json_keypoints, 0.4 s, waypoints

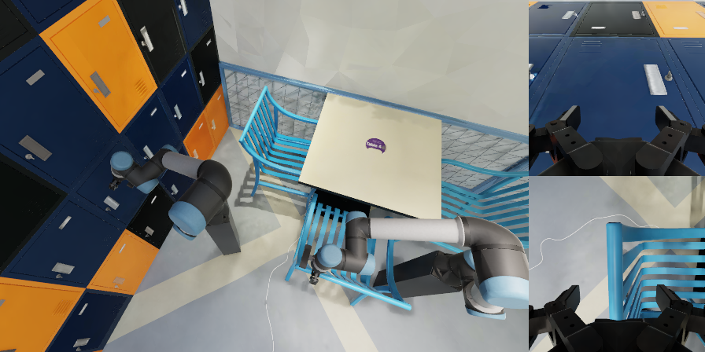R -180 52 127, 0 0 -100, 99 -10 0, 85. L -23 1045 232, 5 53 -85, -100 10 0, 85. Camera -404 227 1270, 48 12 -87, 25 -97 0
{"right": {"points": [-179.7, 51.9, 246.6, -232.2, 57.7, 126.8, -128.0, 46.9, 126.4]}, "left": {"points": [-29.3, 982.1, 333.5, -75.1, 1050.6, 231.7, 29.2, 1040.2, 231.8]}}

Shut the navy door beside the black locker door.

{"done": true}
